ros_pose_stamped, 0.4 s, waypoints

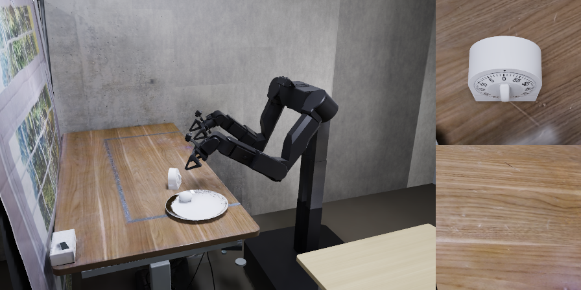R 613 -272 114, 84 -10 -53, -1 -99 17, 99. L 735 140 116, 65 -28 -71, -41 -91 -1, 99. Base. Camera 1099 1713 792, -28 -90 -34, -95 30 0
right_pose: {position: {x: 0.6125, y: -0.2723, z: 0.1144}, orientation: {x: 0.875, y: 0.037, z: 0.478, w: 0.075}}
right_gripper: {position: 0.0989}
left_pose: {position: {x: 0.7347, y: 0.1399, z: 0.1161}, orientation: {x: 0.904, y: -0.193, z: 0.374, w: 0.077}}
left_gripper: {position: 0.0990}
base: {forward: 0.0000, left: 0.0000, turn_left: 0.000}

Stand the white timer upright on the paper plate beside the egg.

left_pose: {position: {x: 0.7346, y: 0.1400, z: 0.1160}, orientation: {x: 0.904, y: -0.193, z: 0.375, w: 0.077}}
left_gripper: {position: 0.0988}
base: {forward: 0.0192, left: 0.0000, turn_left: 0.000}
